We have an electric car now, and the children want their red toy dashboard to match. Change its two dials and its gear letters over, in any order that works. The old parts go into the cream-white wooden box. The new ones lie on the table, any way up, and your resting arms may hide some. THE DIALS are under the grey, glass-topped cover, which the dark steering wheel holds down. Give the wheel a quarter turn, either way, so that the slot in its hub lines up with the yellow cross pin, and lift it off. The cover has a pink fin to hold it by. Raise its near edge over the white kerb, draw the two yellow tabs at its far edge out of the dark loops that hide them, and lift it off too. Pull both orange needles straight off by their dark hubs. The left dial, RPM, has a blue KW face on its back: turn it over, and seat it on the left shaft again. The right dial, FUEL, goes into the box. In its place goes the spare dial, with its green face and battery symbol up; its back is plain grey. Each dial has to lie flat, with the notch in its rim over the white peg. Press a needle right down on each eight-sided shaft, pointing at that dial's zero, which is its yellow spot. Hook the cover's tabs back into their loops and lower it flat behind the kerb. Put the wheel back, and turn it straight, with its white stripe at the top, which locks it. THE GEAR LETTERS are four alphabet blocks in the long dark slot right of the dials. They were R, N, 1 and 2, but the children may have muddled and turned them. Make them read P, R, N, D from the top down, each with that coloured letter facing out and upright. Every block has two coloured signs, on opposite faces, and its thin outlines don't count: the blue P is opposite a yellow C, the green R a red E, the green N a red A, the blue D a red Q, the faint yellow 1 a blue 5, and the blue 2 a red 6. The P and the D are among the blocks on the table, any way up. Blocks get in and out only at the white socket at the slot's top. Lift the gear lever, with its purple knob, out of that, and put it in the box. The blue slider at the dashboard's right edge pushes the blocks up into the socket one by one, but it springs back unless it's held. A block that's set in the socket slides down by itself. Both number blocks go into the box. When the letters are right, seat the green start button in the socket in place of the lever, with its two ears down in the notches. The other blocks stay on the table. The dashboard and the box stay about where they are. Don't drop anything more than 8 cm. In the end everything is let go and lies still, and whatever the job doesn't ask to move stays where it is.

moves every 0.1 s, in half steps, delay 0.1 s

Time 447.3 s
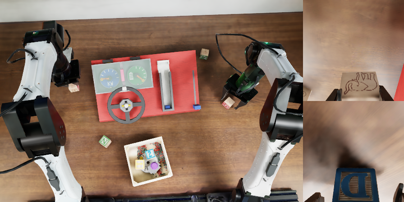C570 R576717330473592473569499428055 L436699339500600494598501521029

L476550473488498498490
L482538477493500499490
L487524479
L488520481
L489518483
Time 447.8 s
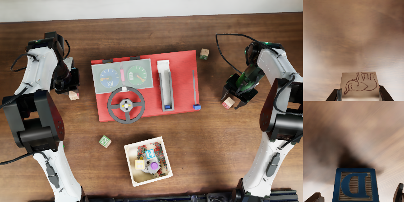C570 R576717330473592473569499428055 L433710337501599489598501521029

L489518483
L488516481496498500490
L488514481
L489514483
L489514483
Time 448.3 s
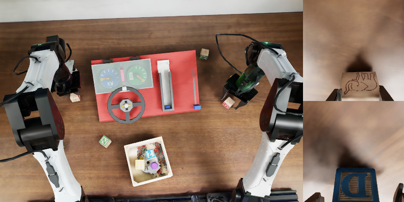C570 R576717330473592473569499428055 L433714337501599488598501520029

L489510483
L489510483
L489510483
L489510483
L489510483
L489510483
L489508483
L489508483
L489510483
L489508483
L489508483
L489510483
L489508483
L489508483
L488500486
L484486492503496501490
L481478495505496502490
L481478495504496500490
L481478495505496502490
L481478495505496502490
L481480495503496503490
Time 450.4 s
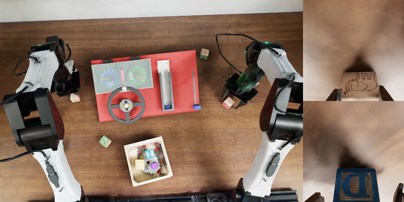C570 R576717330473592473569500428055 L433714337502599488598500520029

L481480495503496503490
L481478495503496503490
L483480494504498505490
L488480496
L497482497
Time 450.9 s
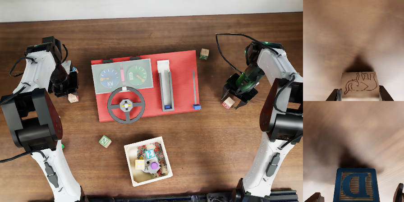C570 R576717330473592473569500428055 L431714336503599489597500523029

L500484500
L502490499
hold
L504502498
L504502498
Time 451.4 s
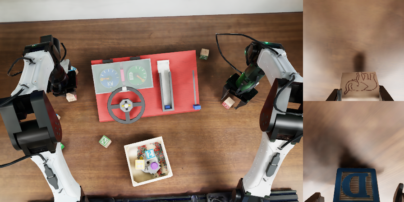C570 R576717330473592473569500428055 L430712336501600491597501523029

hold
hold
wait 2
R500502500499500498460 L500506500
R500502500499500498460 L500512500
R500502500500500500466 L500510500
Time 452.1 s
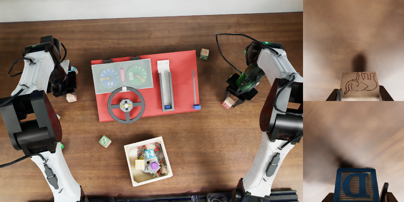C570 R576717330473592473569500428032 L430712336501600490597501522029

R498502496497500499471 L500510500
R498502496497500499471 L501512502
R499504498499500498471 L501510502
L500508500
R498502496 L500508500
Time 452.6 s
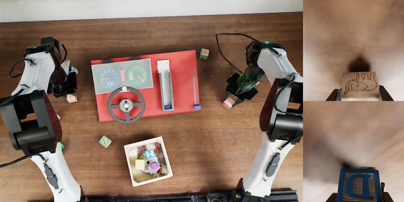C570 R576717330473593474570500428029 L430713336501600491597501522029

R498502496 L500508500
R498502496 L500508500
R498502496 L500508500
R498502496 L500506500
R498502496 L502506499
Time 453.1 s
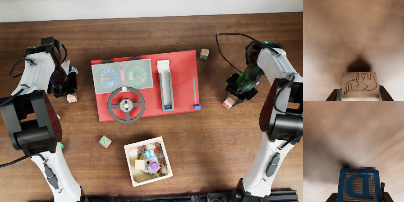C570 R576717330474593473569499428029 L430714336501600491597501522029

R498502496 L502506499
R500502496 L500506500
R500502496 L499506498
R500502496 L500506500
R500502496 L502506499
R500502496 L502506499
R500502496 L500506500
R500502496 L499506498
R500478496 L501506497499500498534
R500454496 L501506497499500498534
R511438491497502486490 L501504497497500499525
R523426497501506471490
R533432508509508458490 L501482502
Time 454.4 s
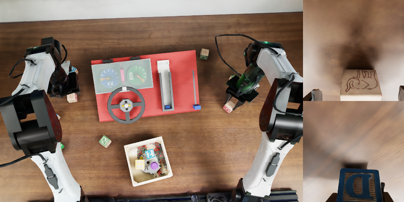C570 R576715325475591466569492428029 L430714336501600491597501522061

R541440511512510450490 L501460502
R546454507512512445490 L497444508503488497500
R549466499510514444490 L492436516509478494500
R550474497512514443490 L491444515508464493500
R551474499513516443490 L490452513508452488500
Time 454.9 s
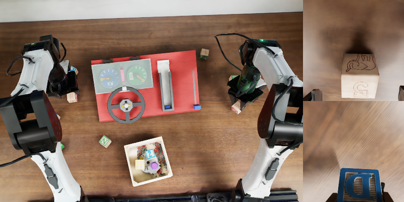C570 R582711323501594466561473426029 L431710334503599487597501526061

R552472500516516444490 L487460510507444486500
R552470505520514442490 L489464509507440486500
R551468507522514443490 L490466508507440484500
R549466508524514443490 L492464507505438485500
R549464510527514444490 L494464507504438483500
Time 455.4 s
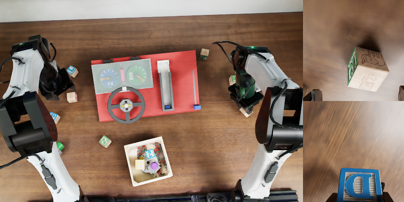C570 R590713321530590469544458421029 L428708333513598488584495554061

R548462513529512445490 L494466507504438483500
R547460513532512446490 L494466507502440484500
R545458514534510445490 L493466505501440482500
R541456516536510446490 L494468502500440483500
R540454518538508446490 L494468502499438481500
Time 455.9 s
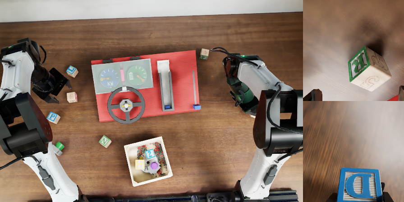C570 R597713320555580477526457413029 L426707333525596492559491580061

R536452520541508447490 L496470502496438480500
R535452518542506448490 L497472499494440481500
R532450519544506450490 L499474498494440479495
R529450518547504451490 L500476496492440480495
R524452521548502453490 L500478496491440478500
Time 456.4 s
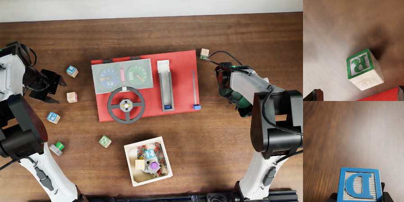C570 R603712321576564489513469406029 L424706333536593498528492596058

R521452520548502453490 L499478498491440478500
R518466518548500454490 L500480500491442478500
R516480519551498455490 L500482500491442478500
R512490514536498466490 L504486505495454483500
R509494511519500477490 L507488506497464486500
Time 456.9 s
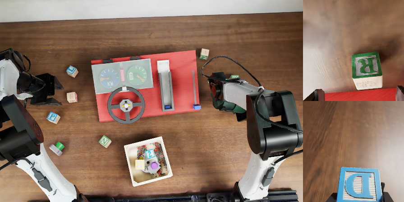C570 R605711322589545504508493401029 L423708331546589503495500600057

R506500510509500485490 L507486508500474489500
R505502511509500490490 L507486506501480491500
R503504512507498491490 L506486504501484493500
R502506510505498491490 L506488504501486493500
R502506510501498493490 L504488505502486495500
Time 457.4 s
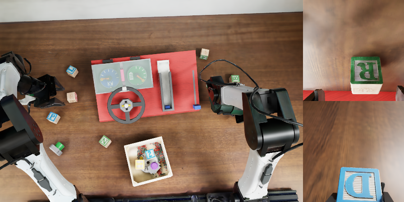C570 R606713323592540506507499400029 L425710331549587506483503598057

R502502510501498493490 L504488505502488495500
R502496510501498493490 L503484503502490495500
R502492510501498493490 L502482504505492496500
R500490511501498493490 L502482504505492496500
R500492511502498495490 L502480504505494496500
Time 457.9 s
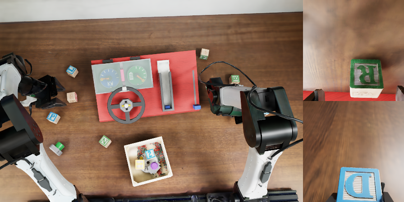C570 R606715322592539506508498400029 L425711331550586506480504598057

R500492511502498495490 L500478504506494498500
R502492510502500495490 L500480504504494498500
R500492511 L497480503
R498494512 L497484503
R498492512 L498488501
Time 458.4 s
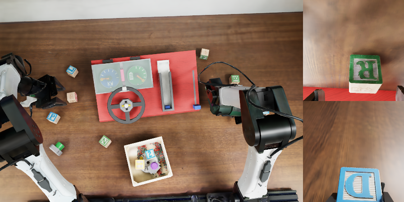C570 R607715323593537507508498400029 L425709332551586509477504597057

R499494507 L500494500
hold
hold
hold
hold
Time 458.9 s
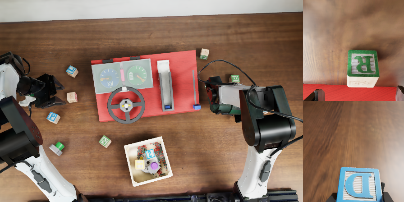C570 R606714324593536507508500400029 L425708332551586510477503597057

R500506500498498501490 L507508506503510501500
R501510497494496502490 L512514513504518500500
R501514497492496501490 L516522513504516500500
R501516493487496501490 L517530515503512501500
R503516490487496501490 L518532512500510500500
R503518490490496502490 L522536506497508499500
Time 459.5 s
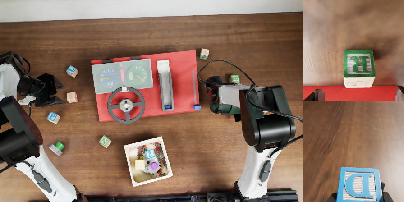C570 R606715325593537508509499400029 L425708333550586511480499598057

R502516488490498502490 L522540502495508498500
R502518484489498500490 L523544499494506496500
R504518483490500502490 L522542500494506496500
R502516484492500501490 L523542497492506497500
R502514484492500501490 L524544497492506497500
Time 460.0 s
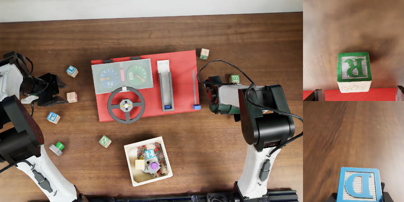C570 R606716326593537509510498401029 L426710334550586512481497598057

R503514486492500501490 L523542497492504497500
R503512486494500502490 L520538496491504495500
R503512486494500502490 L516534496491504495500
R503510486494500500490 L516534498492504497500
R501508493 L516534496492504497500
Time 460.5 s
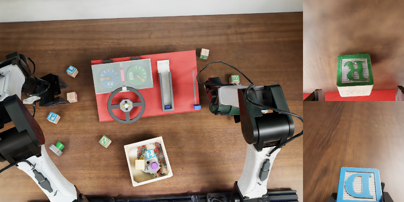C570 R606716324593537508510496401029 L427711334550586512482497598057

R500506496 L516534496492504497500
R500504496 L514528497492504497500
R501504497 L507518497
L503506501
hold
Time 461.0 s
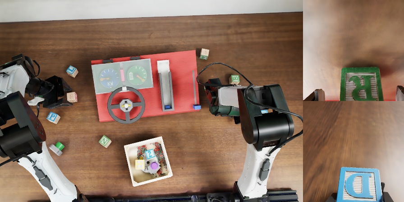C570 R606717324593537508510495401029 L429715334551585508483501599057

hold
hold
R500500500500500500525 L499498503501500502460
R500500500500500500525 L499498503501500502460
R500500500500500500521 L498498501500500500465
L498498501500500500471
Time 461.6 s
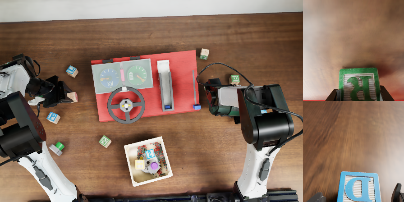C570 R606717324593537508510495401053 L430715334551585508483501599030

L496498502501500502471
L496498502501500502471
L496498502
L496498502
L496498502
L496500502
L496500502
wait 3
R485486500 L498474501
R471474497 L498450501502502499490
R461454505 L493446505514514498490
R458436519517500504500 L489452511528526499490
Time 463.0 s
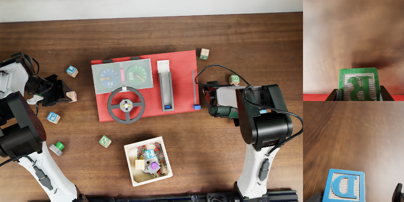C570 R605716321593536505511487401054 L429713334551586506484502599030

R471432518506500509500 L491460510538536498490
R479428517495498513500 L489462509542540496490
R487440516483496518500 L486464508546540496490
R493454514473494519500 L487466510546540496490
R497466508463492521500 L489468509549542497490
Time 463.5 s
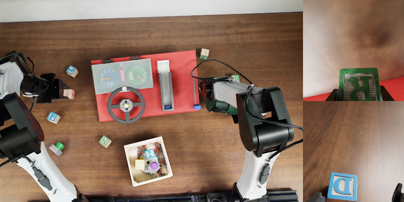C570 R601708320592540502513476404054 L427710335554584510506485599030

R500472504460490523500 L489468511549542497490
R504472505460488523500 L487470512549542499490
R506472504460486523500 L486472512551540499490
R506472504460486525500 L484474513552540500490
R504472505460484525500 L484476513552540500490
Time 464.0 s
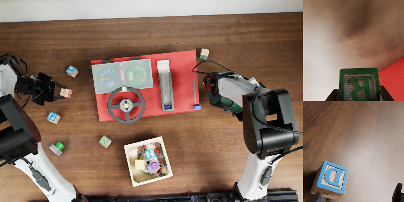C570 R601708318587550494524449417054 L425708336557580516530462587030

R505474507463482526500 L486478512553538502490
R503474507464480528500 L486482512553538502490
R505474507465480530500 L487484510551538503490
R503474507465478530500 L487486505549538504490
R502474506465478530500 L487488505549538504490
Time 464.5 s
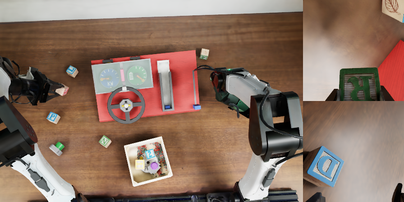C570 R602708316579559487541432439054 L422706338559577524550441564030

R501474508467476531500 L487490505549536504490
R502474510470474532500 L486494508552536505490
R502474510471472534500 L485494506552536505490
R500474511472472533500 L488496503550534506490
R500474511472470533500 L488496503550534506490
